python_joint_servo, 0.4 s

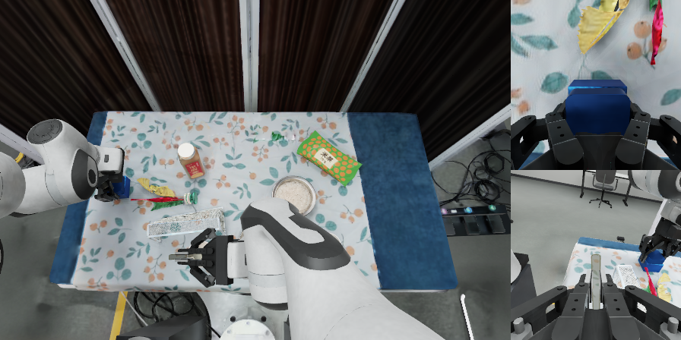R joints 28 -8 11 -163 118 126 149, 258 121 186, 3 92 -40, 98 4 17, 8. L joints 16 21 0 -137 0 157 55, 477 391 39, -1 0 -100, -99 -12 1, 59. Camera 186 -40 880, 39 0 -92, 2 -100 1
right.servo_j([0.486, -0.135, 0.186, -2.843, 2.064, 2.204, 2.594])
right.gripper.move(0.008)
left.servo_j([0.287, 0.361, 0.000, -2.391, -0.003, 2.746, 0.958])
left.gripper.move(0.059)

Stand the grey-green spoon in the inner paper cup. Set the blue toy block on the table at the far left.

right.servo_j([0.469, 0.120, 0.168, -2.766, 2.125, 2.137, 2.405])
right.gripper.move(0.000)
left.gripper.move(0.019)
